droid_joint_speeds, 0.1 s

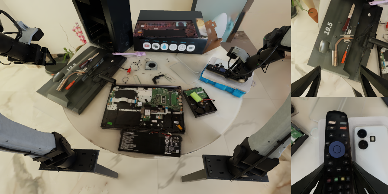R joints -21 114 87 -56 -30 -77, 402 -376 84, 28 43 -86, 84 -54 1, 47. L joints 28 84 80 -60 16 30, 323 433 209, 49 -4 -87, -8 -100 0, 71. Camera -77 -2 556, 57 5 -82, 5 -100 -3

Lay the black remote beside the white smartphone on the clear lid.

[-0.01, 0.06, -0.07, 0.08, 0.00, -0.03, 0.96, 0.00, 0.00, 0.00, 0.00, 0.00, 0.00, 0.28]
